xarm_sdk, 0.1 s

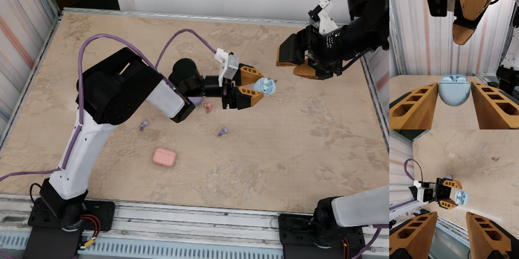R 293 -178 271, 26 51 -82, 4 -85 -52, 48. L 309 -135 175, -7 -98 19, -99 8 8, 49. Camera -125 8 716, 48 1 -87, 6 -100 2
right.set_servo_cartesian([292.9, -178.4, 270.6, -147.6, -13.9, -5.8])
right.set_gripper_position(442)
left.set_servo_cartesian([308.7, -135.1, 175.2, 22.8, -78.3, 62.7])
left.set_gripper_position(451)

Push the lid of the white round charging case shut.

right.set_servo_cartesian([326.8, -201.3, 325.8, -140.2, -21.3, -15.1])
right.set_gripper_position(545)
left.set_servo_cartesian([332.6, -157.8, 249.7, 18.0, -68.4, 76.7])
left.set_gripper_position(414)
